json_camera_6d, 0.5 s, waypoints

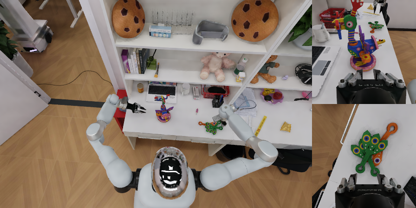R 549 166 1425, 21 38 90, -35 -83 43, 51. L -96 61 1463, 84 28 46, -1 86 -50, 28. Camera 1442, -1 -49 -87
{"right": {"position": [0.549, 0.166, 1.425], "rotation": [-0.915, 0.402, 0.040, -0.348, -0.833, 0.430], "gripper": 0.051}, "left": {"position": [-0.096, 0.061, 1.463], "rotation": [0.544, -0.415, -0.729, -0.015, 0.864, -0.503], "gripper": 0.028}}

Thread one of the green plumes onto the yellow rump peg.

{"right": {"position": [0.581, 0.176, 1.433], "rotation": [-0.948, 0.316, 0.038, -0.261, -0.840, 0.476], "gripper": 0.052}, "left": {"position": [-0.096, 0.061, 1.463], "rotation": [0.544, -0.416, -0.729, -0.015, 0.863, -0.504], "gripper": 0.027}}
